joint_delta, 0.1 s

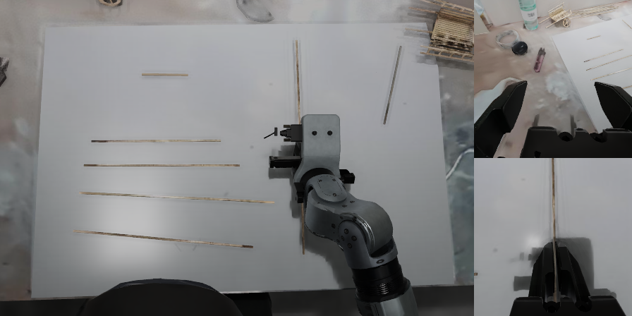R joints -20 -36 6 -17 67 61 -35, 284 -184 15, 60 2 -80, 3 -100 0, 2. L joints 14 38 75 -51 -14 77 -84, 156 281 181, 77 -30 -57, -34 -94 3, 82. Camera 143 13 848, 14 -12 -98, 2 -99 12

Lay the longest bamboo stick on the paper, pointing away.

R505499501496499500500498
